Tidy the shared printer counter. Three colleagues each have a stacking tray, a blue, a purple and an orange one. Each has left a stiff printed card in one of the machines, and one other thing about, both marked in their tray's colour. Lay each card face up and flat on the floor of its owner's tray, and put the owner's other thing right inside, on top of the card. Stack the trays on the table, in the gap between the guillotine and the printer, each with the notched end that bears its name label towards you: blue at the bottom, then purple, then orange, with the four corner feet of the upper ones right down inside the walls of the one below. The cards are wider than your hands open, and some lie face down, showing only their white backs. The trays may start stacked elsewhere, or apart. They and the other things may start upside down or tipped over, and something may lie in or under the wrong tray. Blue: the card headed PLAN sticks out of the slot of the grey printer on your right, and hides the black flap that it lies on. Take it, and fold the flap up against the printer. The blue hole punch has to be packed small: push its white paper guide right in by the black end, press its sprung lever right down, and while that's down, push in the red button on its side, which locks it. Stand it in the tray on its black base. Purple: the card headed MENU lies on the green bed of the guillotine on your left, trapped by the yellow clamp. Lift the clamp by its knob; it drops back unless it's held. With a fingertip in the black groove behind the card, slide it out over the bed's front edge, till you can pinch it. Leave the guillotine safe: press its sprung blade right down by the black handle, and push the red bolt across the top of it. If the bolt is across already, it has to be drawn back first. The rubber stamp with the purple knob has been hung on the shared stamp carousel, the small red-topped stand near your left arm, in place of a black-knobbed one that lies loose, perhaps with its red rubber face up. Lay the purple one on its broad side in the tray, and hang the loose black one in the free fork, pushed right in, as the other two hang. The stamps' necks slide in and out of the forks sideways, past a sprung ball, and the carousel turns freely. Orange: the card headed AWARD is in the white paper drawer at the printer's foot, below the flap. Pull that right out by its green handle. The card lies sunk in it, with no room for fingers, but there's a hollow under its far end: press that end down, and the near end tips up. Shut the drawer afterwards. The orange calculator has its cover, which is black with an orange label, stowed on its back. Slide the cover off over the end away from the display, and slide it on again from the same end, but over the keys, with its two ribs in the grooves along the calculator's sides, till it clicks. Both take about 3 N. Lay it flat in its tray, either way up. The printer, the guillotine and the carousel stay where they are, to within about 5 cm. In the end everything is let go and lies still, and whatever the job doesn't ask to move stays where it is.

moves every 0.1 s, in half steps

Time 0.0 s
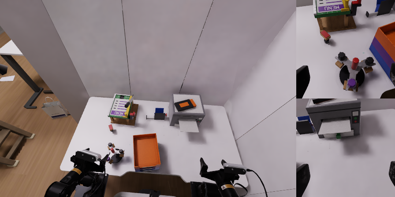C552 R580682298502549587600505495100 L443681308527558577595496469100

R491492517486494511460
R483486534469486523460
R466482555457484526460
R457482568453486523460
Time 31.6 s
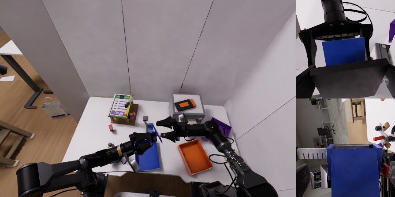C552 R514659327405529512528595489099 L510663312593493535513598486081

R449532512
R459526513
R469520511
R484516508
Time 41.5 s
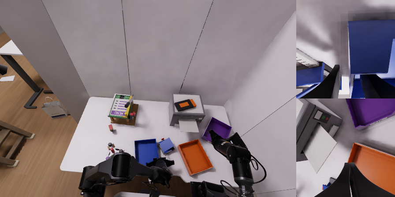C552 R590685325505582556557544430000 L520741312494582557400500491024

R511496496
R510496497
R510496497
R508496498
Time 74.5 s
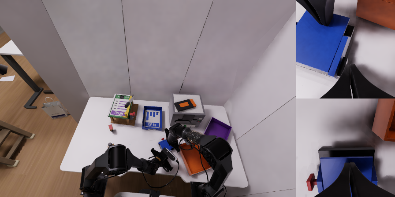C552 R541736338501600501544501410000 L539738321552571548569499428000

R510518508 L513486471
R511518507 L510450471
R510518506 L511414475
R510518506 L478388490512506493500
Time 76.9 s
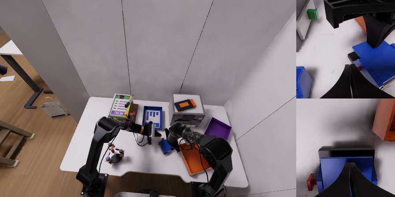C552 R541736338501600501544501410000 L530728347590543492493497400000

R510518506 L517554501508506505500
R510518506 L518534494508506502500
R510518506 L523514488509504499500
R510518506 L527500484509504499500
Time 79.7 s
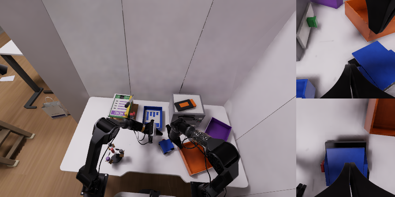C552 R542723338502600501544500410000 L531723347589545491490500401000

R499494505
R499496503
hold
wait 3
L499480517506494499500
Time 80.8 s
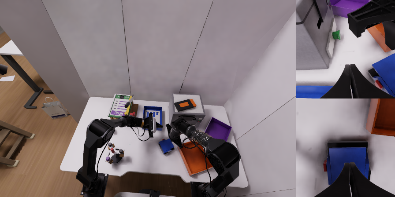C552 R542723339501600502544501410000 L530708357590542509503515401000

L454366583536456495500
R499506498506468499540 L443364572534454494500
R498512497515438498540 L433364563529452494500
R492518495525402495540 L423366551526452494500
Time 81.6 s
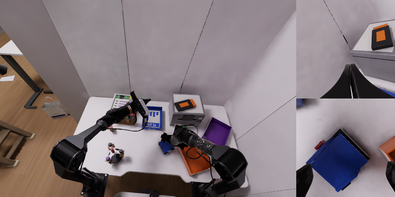C552 R540725336497598519595509469092 L510661374577521560548544424000

R475514482537368485507 L388384495514454489500
R476510484531392486500 L380396478511454487500
R477508486526414489500 L374406468508454486500
R483504491518448494500 L363432461501452486500
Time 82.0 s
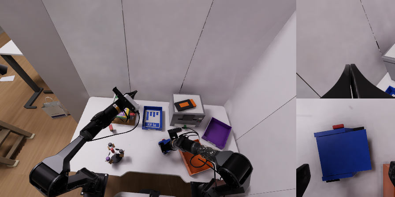C552 R537727332489595530595502531099 L490639371560507579569546443000

R488502496511472498500 L355452461495452484500
R492502498505486501500 L352484463487448487500
R492502498503492501500 L351506468481448488500
R493502497503494501500 L345538471470444488500
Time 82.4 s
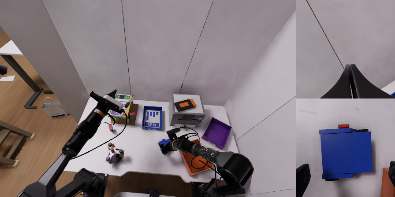C552 R536727331487594531591500540099 L466630365537504593585539465000

R495502499 L340560474464442487500
R495502499 L348588465455442487500
R496500500 L359606456451446488500
L374620438446448483500
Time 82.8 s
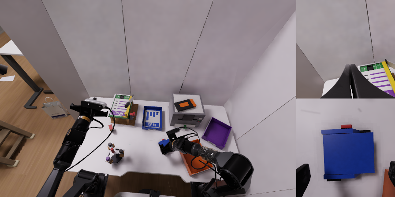C552 R535727331485594532591500542099 L436641359501525597597525492000

L389626424444452480500
L415632404442456474500
L435634392442460469500
L464624393447468469500
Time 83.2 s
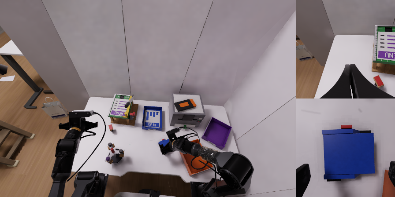C552 R535727331485594532591500542099 L419661344483553583598511514000

L486612399451476469500
L503584424464484475500
L510564443472492480500
L509538469484496489500
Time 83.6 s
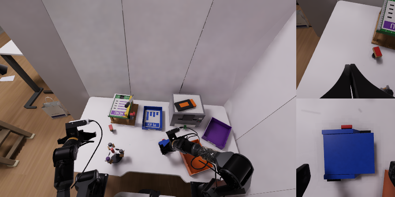C552 R535727331485594532591500542099 L418673332483569571597501523000

L507522484490500494500
L507514496493502497500
L503512498
L502512496
L502512496
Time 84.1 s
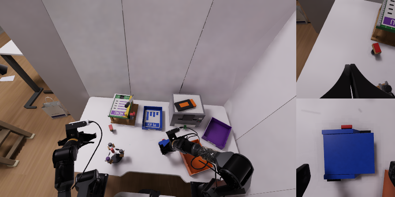C552 R535727331485594532591500542099 L418674331483570569597500523000

L503510498
L502508499
L500504500
hold
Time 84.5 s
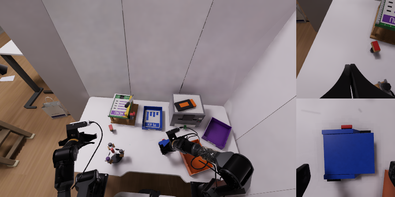C552 R535727331485594532591500542099 L419675331484571569598500522000

hold
hold
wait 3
R498524508
R493546516
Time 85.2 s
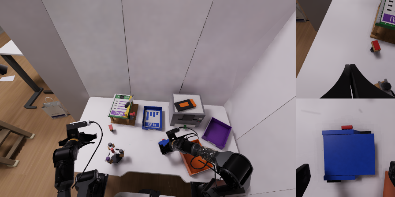C552 R535729331485594532590500543099 L419675331484571568598500522000

R492560521
R491562524
R496550521
R499538517
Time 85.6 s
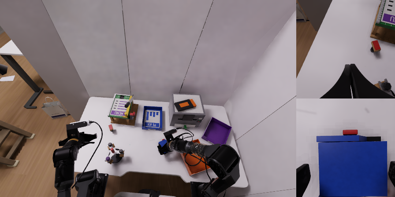C552 R533737334485594532590499544099 L419675331484571568597500522000

R500522512
R502512508
R503506505
R505504504
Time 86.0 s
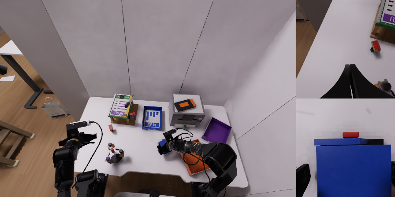C552 R533740335485593532590499544099 L419675331484571568597500522000

R505504504
R505504504
R504502502
hold
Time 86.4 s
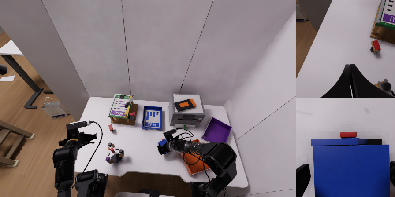C552 R533740335485594532590499543099 L419675331484571568597500522000

hold
hold
R499500503500500500460
R498500501500500500460
R500500500500500500460
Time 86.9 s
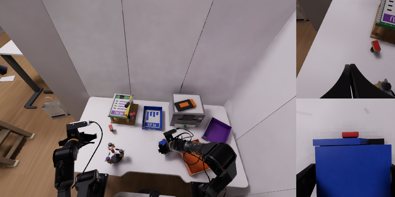C552 R533740335485594532590500543081 L419675331484571568597500522000

R500500500500500500460
R500500500500500500460
R500500500500500500460
R500478500
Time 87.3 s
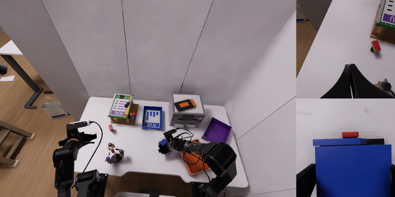C552 R533740335485594532590500543081 L419675331484571568597500522000

R500458500
R501432502
R496412505
R493420504
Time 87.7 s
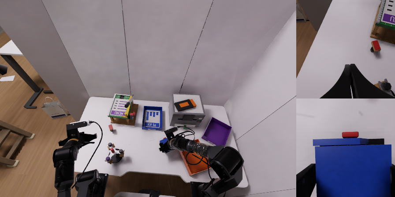C552 R534732335487594531591499542081 L419675331484571568597500522000

R492436502
R494460501
R492474502
R491480505
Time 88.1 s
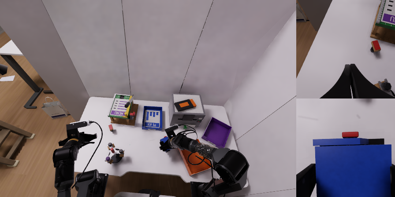C552 R535728335487595530591499542081 L419675331484571568597500522000

R491480505505498504490
R491480505505498504490
R490482503505498504490
R491486505
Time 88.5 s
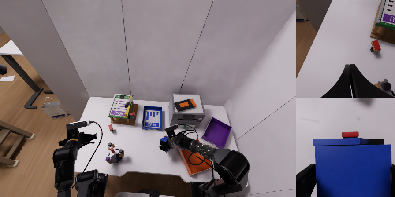C552 R534726335486594531591499542081 L419675331484571568597500522000

R495490503
R497494502
hold
hold
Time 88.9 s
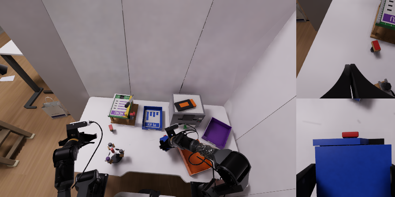C552 R534725335485594532591500542081 L419675331484571568597500522000

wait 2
R492474514500494500490
R485448530500490500490
R468420568502478499490
R460406596502470499490
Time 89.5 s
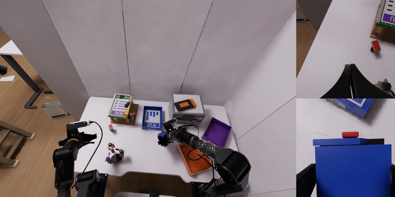C552 R529715342482593532587499550081 L419675331484571568597500522000

R452426622501462497490
R447454630500458496490
R449484628497458495490
R450498623497460495490
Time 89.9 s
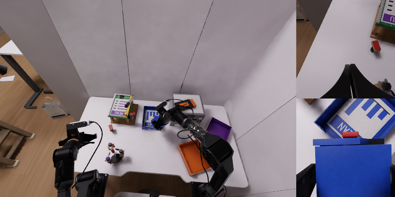C552 R519706364476593528573498569081 L419675331484571568597500522000

R453530616498462497490
R454558614498462497490
R465586593499470498490
R475604571499478498490
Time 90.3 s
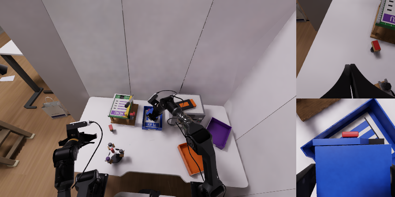C552 R511716381472593523557497582081 L419675331484571568597500522000

R488600542497488499490
R494590529
R498574520
R500564516
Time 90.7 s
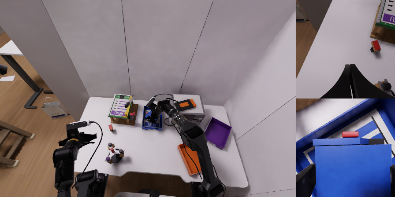C552 R509730385472594520553498585081 L419675331484571568597500522000

R504554511
R505546509
R507530508
R507518508
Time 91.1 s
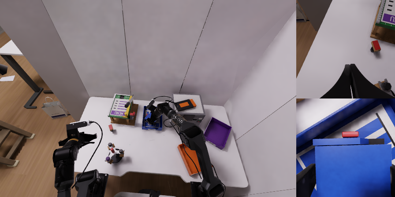C552 R509736385472594520553498585081 L419675331484571568597500522000

R509510507
R508508505
R508508505
R508508505
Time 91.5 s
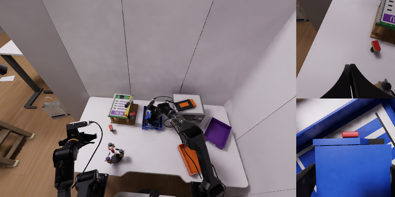C552 R509736385471594520553498585081 L419675331484571568597500522000

R506508506500502500515
R504506502500502500515
R501504502500500500511
R501504497
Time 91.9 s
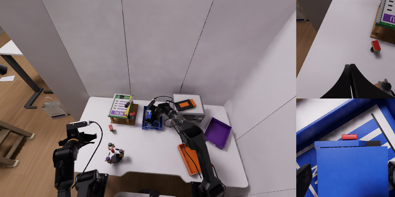C552 R509736386471593522554497584095 L419675331484571568597500522000

R502506496
R502506496
R502504496
R502504496
R502504496
R502504496
R502504496
R501504497
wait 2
R508474493
R513444487
R522408475501504497500
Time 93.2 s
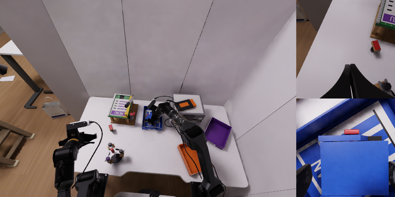C552 R511733384471594520553499585095 L419675331484571568597500522000

R528382469503510498500
R539390437506526494460
R550408408507540489460
R571432392512552488460
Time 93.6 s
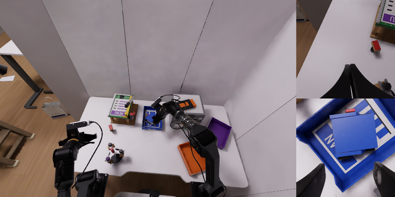C552 R519717373479595524566495575054 L419675331484571568597500522000

R585446396518556491464
R620462424521564497477
R649474449523570500492
R663488457524574505500
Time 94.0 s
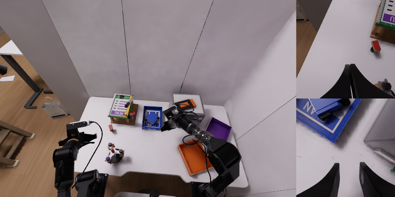C552 R539712358495593536587486547024 L419675331484571568597500522000

R672498456525576506500
R671512463524580509500
R671522470525584511500
R670534492524588513500
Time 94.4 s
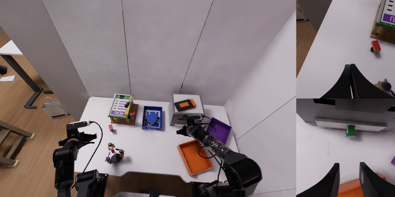C552 R570715351513589544599486499024 L419675331484571568597500522000

R668540509523590514500
R649542523518580515500
R630544527515570514500
R593540519511550510500
